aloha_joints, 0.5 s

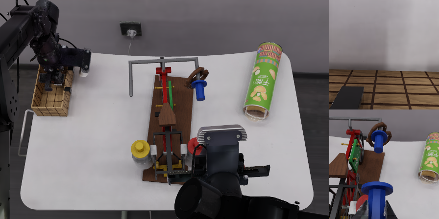R joints 72 71 42 -27 55 49, 220 -89 236, 87 6 -50, 7 -100 0, 17. L joints -1 149 123 -61 0 89, 498 292 18, 0 0 -100, -100 0 0, 44. Camera 2 0 866, 42 0 -91, 0 -100 0
[-0.020, 2.597, 2.149, -1.067, -0.006, 1.548, 0.50, 1.262, 1.234, 0.731, -0.467, 0.960, 0.862, 0.19]

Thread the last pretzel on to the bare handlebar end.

[-0.020, 2.563, 2.191, -1.145, -0.006, 1.549, 0.00, 1.262, 1.234, 0.731, -0.467, 0.960, 0.862, 0.00]
